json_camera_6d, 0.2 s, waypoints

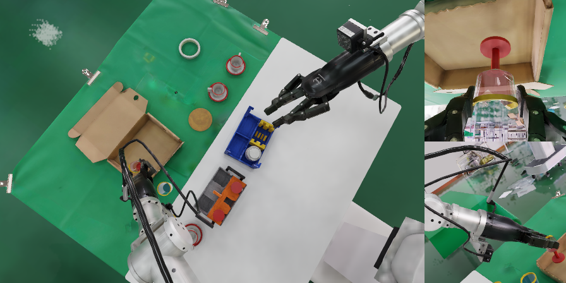R 151 -60 518, -79 54 28, -30 -74 60, 36. L -270 86 757, -42 -38 82, -77 64 -10, 47. Camera 886, 0 -15 -99
{"right": {"position": [0.151, -0.060, 0.518], "rotation": [-0.536, -0.392, -0.748, -0.296, -0.743, 0.601], "gripper": 0.036}, "left": {"position": [-0.270, 0.086, 0.757], "rotation": [0.487, 0.671, 0.559, -0.766, 0.636, -0.096], "gripper": 0.047}}

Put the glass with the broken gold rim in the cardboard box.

{"right": {"position": [0.151, -0.060, 0.518], "rotation": [-0.537, -0.390, -0.748, -0.295, -0.744, 0.600], "gripper": 0.037}, "left": {"position": [-0.270, 0.089, 0.777], "rotation": [0.491, 0.671, 0.556, -0.763, 0.639, -0.097], "gripper": 0.032}}
